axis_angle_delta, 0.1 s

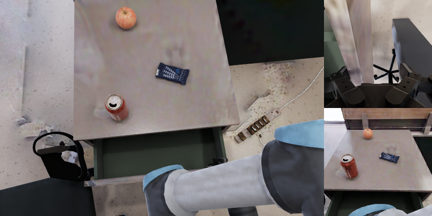R 164 -177 -131, 7 41 -91, -100 6 -5, 85. Camera 154 18 889, 30 -5 -95, -16 -99 0

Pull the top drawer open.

position: -2.3 0.1 0.4; rotation: 0.15 0.99 0.00 4.4
